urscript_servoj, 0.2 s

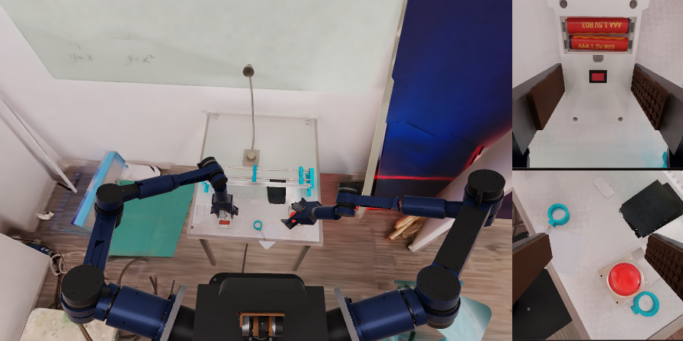R joints -15 39 -109 66 32 27, 402 -120 123, 31 48 -82, 84 -54 0, 75. L joints 12 73 -62 90 -67 -56, 428 148 20, -1 0 -100, 4 100 0, 54. Camera -89 18 1334, 50 0 -87, 1 -100 1
servoj([-0.2665, 0.6884, -1.8995, 1.1470, 0.5656, 0.4635]) # right
rq_move(2) # right
servoj([0.2157, 1.2827, -1.0877, 1.5673, -1.1641, -0.9787]) # left
rq_move(71) # left

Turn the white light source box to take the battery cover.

rq_move(1) # right
servoj([0.2171, 1.2862, -1.0870, 1.5690, -1.1631, -1.0779]) # left
rq_move(93) # left
